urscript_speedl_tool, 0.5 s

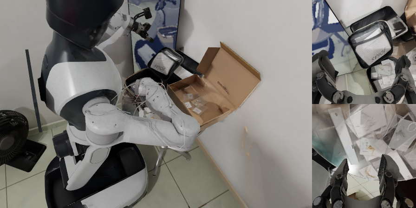R -45 943 668, 2 98 20, 99 0 -11, 64. L -29 712 1066, 80 58 16, 20 -1 -98, 120. Camera 1032, 0 80 60, 100 0 0

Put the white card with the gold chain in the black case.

speedl(in_tool([-0.129, 0.016, 0.039, -0.01, -0.06, 0.07]), a=5) # right
rq_move(117) # right
speedl(in_tool([0.000, 0.000, 0.000, 0.00, 0.00, 0.00]), a=5) # left
rq_move(0) # left
